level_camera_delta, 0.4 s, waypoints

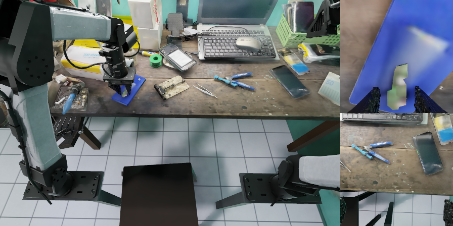R 357 251 356, -1 88 48, 100 1 1, 94. L -173 542 417, -1 99 -12, 100 0 -4, 35. Camera 567, 0 86 51, 100 0 0

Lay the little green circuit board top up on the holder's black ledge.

L501497501501501500465
